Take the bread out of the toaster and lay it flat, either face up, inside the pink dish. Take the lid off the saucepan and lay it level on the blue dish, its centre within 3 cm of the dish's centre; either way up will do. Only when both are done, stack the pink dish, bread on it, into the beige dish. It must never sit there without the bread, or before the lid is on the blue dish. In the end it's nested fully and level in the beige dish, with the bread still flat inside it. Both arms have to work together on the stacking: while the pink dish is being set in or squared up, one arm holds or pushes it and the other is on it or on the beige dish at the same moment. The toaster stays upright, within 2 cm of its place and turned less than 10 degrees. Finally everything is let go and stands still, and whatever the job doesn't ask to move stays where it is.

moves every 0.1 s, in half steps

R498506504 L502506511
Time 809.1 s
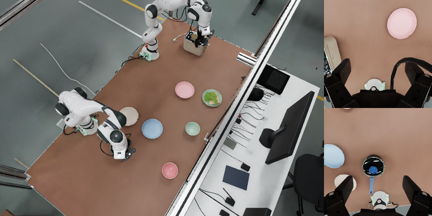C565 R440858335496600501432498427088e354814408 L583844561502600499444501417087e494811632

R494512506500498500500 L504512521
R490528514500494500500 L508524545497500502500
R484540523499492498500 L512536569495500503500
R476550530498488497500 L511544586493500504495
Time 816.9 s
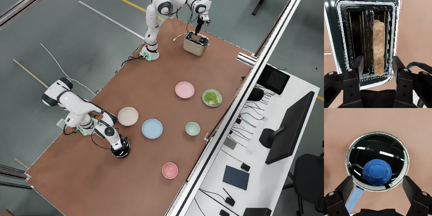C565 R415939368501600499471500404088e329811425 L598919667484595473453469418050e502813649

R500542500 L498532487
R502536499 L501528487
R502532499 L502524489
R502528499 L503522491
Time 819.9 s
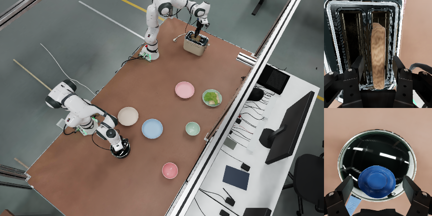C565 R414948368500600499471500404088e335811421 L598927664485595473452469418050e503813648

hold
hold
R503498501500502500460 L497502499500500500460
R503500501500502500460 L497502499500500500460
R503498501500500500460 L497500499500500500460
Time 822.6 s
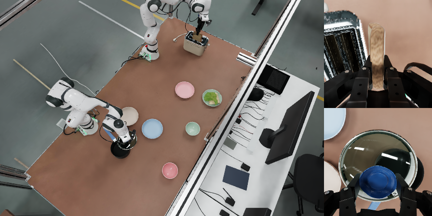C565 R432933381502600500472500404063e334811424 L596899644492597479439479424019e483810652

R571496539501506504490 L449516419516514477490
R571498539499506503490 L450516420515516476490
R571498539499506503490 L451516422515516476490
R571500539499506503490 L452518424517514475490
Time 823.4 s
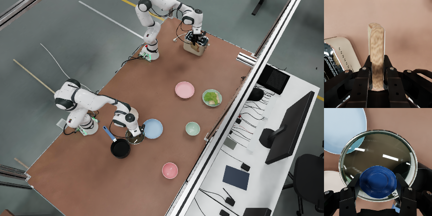C565 R449936394500600500472500404063e347811421 L588905616507599489424499435019e469811653

R575504542 L460526428514514474490
R574506540 L461528430514516474490
R576506539 L462528431516516473490
R575508537 L465530432516516473490
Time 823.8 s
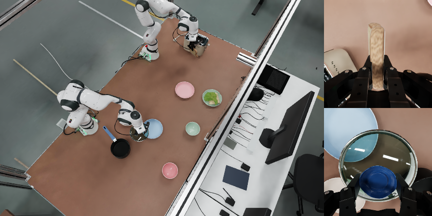C565 R457938401500600501472501404063e355813420 L584910602516599493419509443019e467812653

R575508537 L465530432514514474490
R573508536 L467530431513516472490
R575510534496504501490 L468530433513516472490
R574510533494504499490 L471532430513516472490
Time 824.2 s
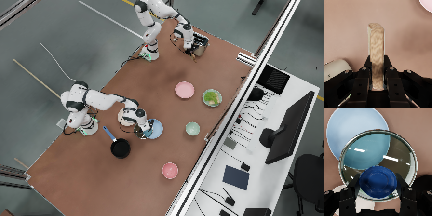C565 R466941407500600502472502404063e363815419 L579914590526597497415521451019e466811651

R575510530494504499490 L473534429514516474490
R573514531493504500490 L476536427512516475490
R572516529494504502490 L477538424512516475490
R569524529494504502490 L480540422512518475490
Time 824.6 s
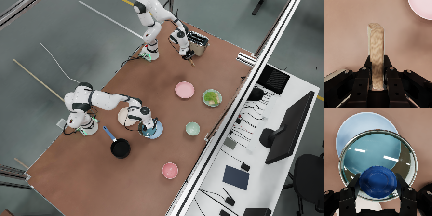C565 R474944413500600502471502404063e370818418 L575919578535593499414532460019e467811647

R565532527496504501490 L480542422512518475490
R558542519494504499490 L483542423511518476490
R550550515494502499490 L485540426511516476490
R540554507494502499490 L488538424511516476490
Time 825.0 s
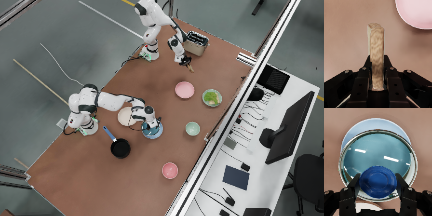C565 R480952418500600502472502404063e378822417 L570925565545589501415543470019e470810640

R531554504494504499490 L491534420511518476490
R525540498494504499490 L491532413509518477490
R520526494494504499490 L491532410508518480490
R519506492494504499490 L492534407508518480490
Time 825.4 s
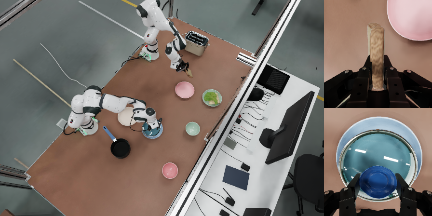C565 R482960419500600502472502404063e384826416 L567931553554584501418553481019e476810633

R516494492494504499490 L491536410508518480490
R516486492494504499490 L493536409508516480490
R513484491493504500490 L492536407508516480490
R513486491493504500490 L492538407508516480490
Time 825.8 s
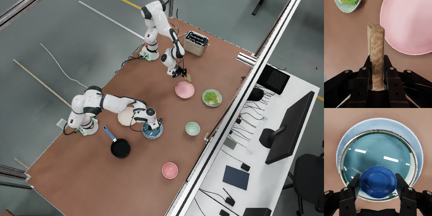C565 R482960419500600502471502404063e384826416 L564936541562579501422562491019e488812626

R512488492493504500490 L491542406508518480490
R512488492493504500490 L489554414505516482490
R511488491494502499490 L490560423505514485490
R511488491494502499490 L494552439501510487490
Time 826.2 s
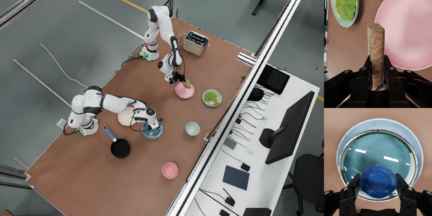C565 R482960419500600502471502404063e384826416 L561944531567574500426567500019e501816619

R511488491494502499490 L499546455499508491490
R511488491494502499490 L504538466497506492490
R511488491494502499490 L508530476496504491490
R511488491494502499490 L508524480496504491490
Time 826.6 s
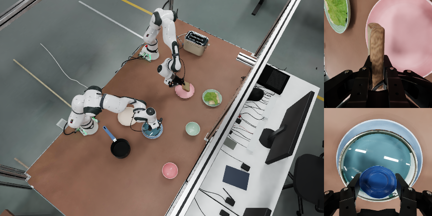C565 R483960418501600501471501404063e384826416 L561951528567574500426567502019e509820614

R509490492 L507518481496504491490
R504492495 L505510482496504491490
R501494497 L505508482496504491490
L506506484496504491490
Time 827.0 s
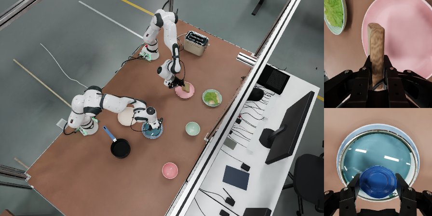C565 R484959418501600500471500404063e384826416 L561954527568574500426568503019e512822612

L506508487495504492490
L506510487495504492490
L507506488495504492490
L507500488495504492490
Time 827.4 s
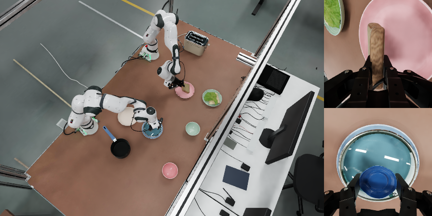C565 R484959418502600500471500404063e384826416 L561957527568574500426568503019e514823611

R496498501 L506494487495502492490
R496498501 L506490487495502492490
L506488487495504492490
L504490488495504492490
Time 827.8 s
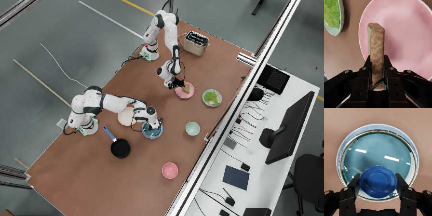C565 R484959418501600499470500404063e384826416 L561957526568574500426568503019e514824610

L505490490495504492490
L505490490495504492490
L505490490495504492490
L505490490495504492490
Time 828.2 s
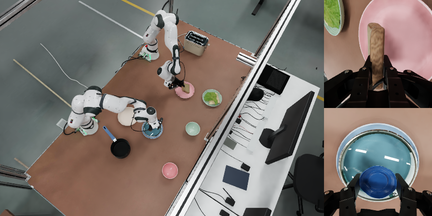C565 R484959418501600500470500404063e384826416 L561957526568573500427568503019e514824610

L505490490495504492490
L502492492497502492490
L501494497
hold
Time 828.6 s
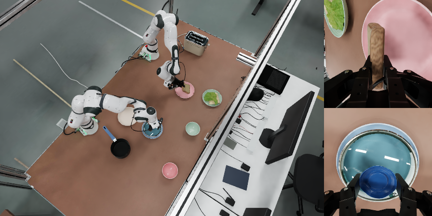C565 R484959418501600500470500404063e384826416 L561956525570571498429570502019e514824610

hold
hold
hold
hold
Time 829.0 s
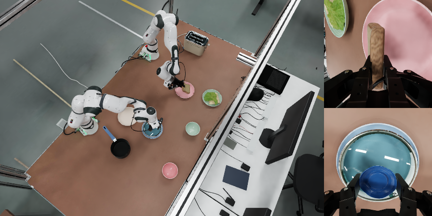C565 R484959418501600500470500404063e384826416 L561956525570571498429570502019e514824610

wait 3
R500504500 L500506500
R500508500 L500514500
R500516500 L498526501
R500522500 L498534501
